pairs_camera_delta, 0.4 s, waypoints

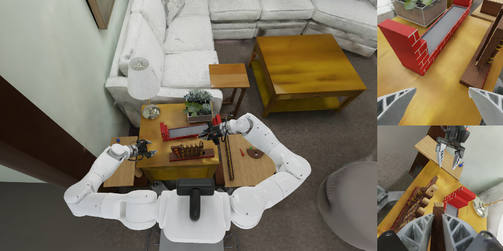R 79 64 1203, -75 27 60, -37 -93 -4, 14. L -242 147 1344, 59 -6 81, 62 68 -40, 69. Camera 1389, -1 -50 -87

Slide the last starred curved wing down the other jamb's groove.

R: position x=+43 y=+4 z=+21 rotation rx=-14.5 ry=+0.4 rz=+7.1 grip=-14 | L: position x=+0 y=+1 z=+1 grip=+1
